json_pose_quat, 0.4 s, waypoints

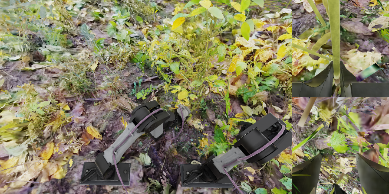R 223 -434 106, 47 -13 -87, -85 19 -49, 56. L 316 -189 80, 53 -84 -13, -85 -53 -1, 9. Camera -133 31 981, 54 3 -84, 2 -100 -2
{"right": {"position": [0.223, -0.434, 0.106], "rotation": [0.147, -0.602, 0.758, -0.204], "gripper": 0.056}, "left": {"position": [0.316, -0.189, 0.080], "rotation": [0.314, 0.656, -0.367, 0.580], "gripper": 0.009}}

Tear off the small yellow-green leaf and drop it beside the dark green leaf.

{"right": {"position": [0.219, -0.380, 0.187], "rotation": [0.252, -0.581, 0.718, -0.288]}, "left": {"gripper": 0.000}}
